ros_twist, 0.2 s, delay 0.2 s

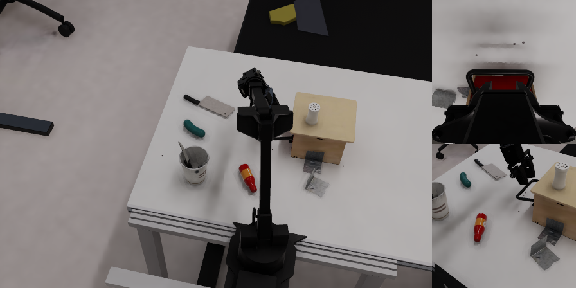R 381 25 85, 2 -42 -91, 100 2 1, 31. Camera -529 -17 1118, 60 13 -79, 21 -98 -1

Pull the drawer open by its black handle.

twist: {linear: {x: 0.009, y: -0.016, z: -0.078}, angular: {x: 0.02, y: -0.03, z: 0.09}}
gripper: {position: 0.030}
